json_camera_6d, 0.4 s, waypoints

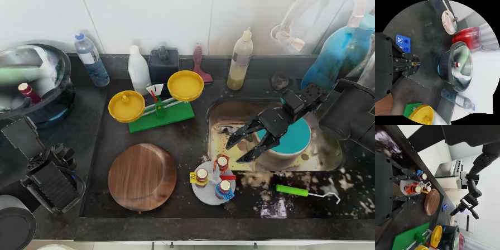R 127 75 633, -77 62 15, -53 -75 39, 41. L -364 70 631, -47 -17 87, 79 -53 33, 9. Camera 691, 0 -50 -87
{"right": {"position": [0.127, 0.075, 0.633], "rotation": [-0.353, -0.224, -0.908, -0.534, -0.749, 0.392], "gripper": 0.041}, "left": {"position": [-0.364, 0.070, 0.631], "rotation": [-0.403, -0.834, -0.377, 0.785, -0.527, 0.326], "gripper": 0.009}}

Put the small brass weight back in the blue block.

{"right": {"position": [0.127, 0.075, 0.633], "rotation": [-0.349, -0.225, -0.910, -0.538, -0.746, 0.391], "gripper": 0.042}, "left": {"position": [-0.439, 0.151, 0.625], "rotation": [-0.467, -0.743, -0.480, 0.648, -0.657, 0.387], "gripper": 0.000}}
